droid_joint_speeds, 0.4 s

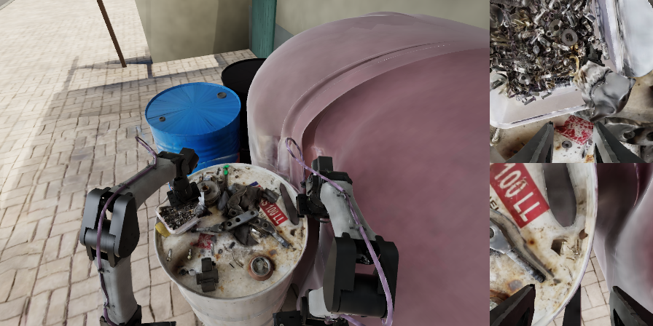R joints -10 81 63 -58 -3 -4, 286 -292 148, 25 1 -97, -10 -99 -3, 50. L joints -20 115 95 -68 0 -42, 368 118 109, 4 -1 -100, 38 -92 2, 28. Camera -128 -63 834, 70 -4 -72, -7 -100 -2

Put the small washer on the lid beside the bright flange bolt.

[0.03, 0.24, -0.20, 0.29, 0.05, 0.12, 0.60, 0.17, 0.39, 0.51, -0.13, 0.01, 0.04, 0.70]
